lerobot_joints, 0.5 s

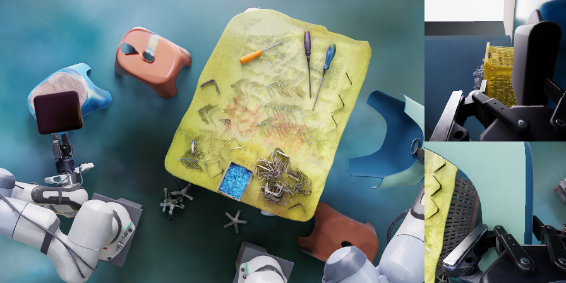R joints -27 28 -9 -99 35 132 117, 618 -655 173, 36 20 -91, 13 -98 -16, 46. L joints 88 80 3 -125 -119 74 109, 228 657 -146, 86 50 0, 1 -1 -100, 88. Camera 410 51 1592, 0 0 -100, 33 -94 0
{"right_j1.pos": -27.1, "right_j2.pos": 28.4, "right_j3.pos": -9.4, "right_j4.pos": -98.6, "right_j5.pos": 35.2, "right_j6.pos": 131.8, "right_j7.pos": 116.7, "right_grip.pos": 53, "left_j1.pos": 88.0, "left_j2.pos": 79.9, "left_j3.pos": 3.5, "left_j4.pos": -124.9, "left_j5.pos": -118.5, "left_j6.pos": 74.3, "left_j7.pos": 108.9, "left_grip.pos": 100}

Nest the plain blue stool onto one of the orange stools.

{"right_j1.pos": -26.0, "right_j2.pos": 22.3, "right_j3.pos": -10.5, "right_j4.pos": -97.8, "right_j5.pos": 32.3, "right_j6.pos": 127.3, "right_j7.pos": 118.6, "right_grip.pos": 7, "left_j1.pos": 86.9, "left_j2.pos": 78.4, "left_j3.pos": 0.2, "left_j4.pos": -123.9, "left_j5.pos": -121.6, "left_j6.pos": 77.8, "left_j7.pos": 108.8, "left_grip.pos": 100}
